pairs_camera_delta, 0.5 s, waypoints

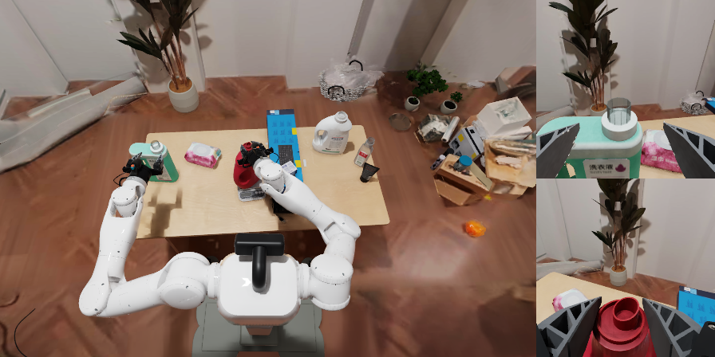R -86 -136 1284, -41 -58 70, 90 -37 23, 43. L -475 -94 1253, 6 -72 69, 100 7 -1, 77. Camera 1351, 2 -50 -87

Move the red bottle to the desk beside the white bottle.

R: position x=+0 y=-13 z=-22 rotation rx=+1.2 ry=-0.6 rz=+0.4 grip=-43 | L: rotation rx=+0.1 ry=+0.0 rz=+0.0 grip=+1
